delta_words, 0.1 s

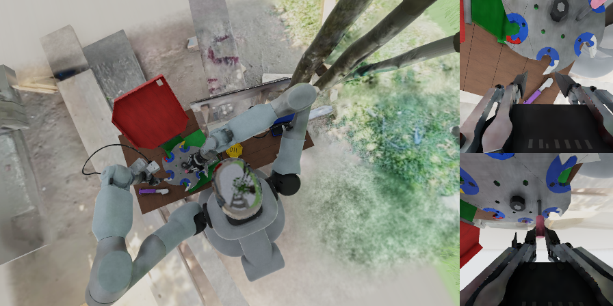R -216 1022 91, -59 71 -38, 54 0 -84, 16. L -363 1045 74, 19 98 9, 67 -7 -74, 54. Camera 1626, 0 98 18, 100 0 0

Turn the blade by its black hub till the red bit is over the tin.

R right 1 up 15 away 1 tipaway 0 close 16 L right 19 up 3 away 9 ccw 4 open 5
